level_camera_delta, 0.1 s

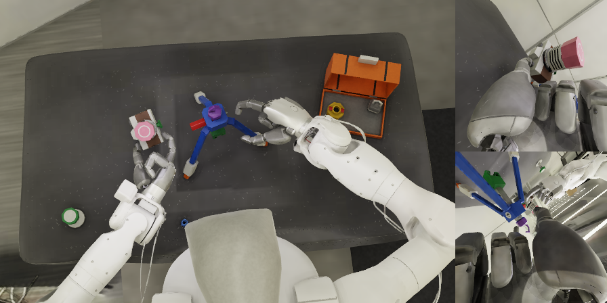R 40 1301 394, -83 54 -10, 22 15 -96, 55, tips -54 -65 199, -50 -129 198, -23 -77 97, -4 -81 91, 15 -88 82. L -204 1350 366, -38 -3 93, 92 -11 37, 60, tips -51 64 200, -50 137 199, -21 75 100, -1 76 94, 18 83 84. Camera 1538, 0 97 24, 100 0 0

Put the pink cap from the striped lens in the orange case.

R505505497501496495504t500501500i500499500 L509491493502505501484t500500500i500500500m500500500r500500500
